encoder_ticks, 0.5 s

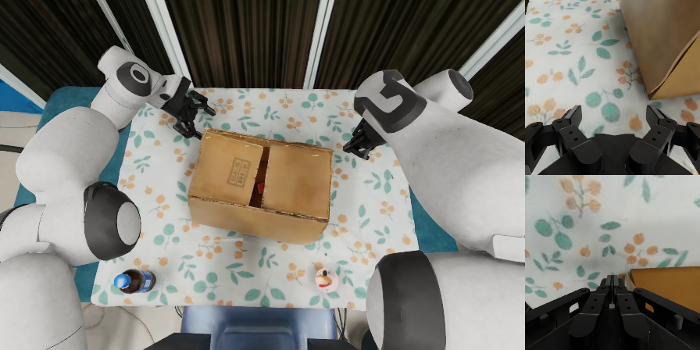R joints 17 32 -25 -108 47 129 17, 631 -246 106, 5 37 -93, -99 15 0, 1. L joints 10 69 -6 -53 -36 100 79, 724 185 49, -17 -69 -71, -97 24 1, 85. Camera 256 -13 839, 36 2 -93, 4 -100 -1
2241,2417,1767,822,2581,3513,2239,1,2165,2829,1980,1448,1636,3182,2952,85

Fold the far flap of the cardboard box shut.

2247,2423,1795,783,2603,3561,2214,0,2176,2781,1978,1361,1622,3226,2964,85
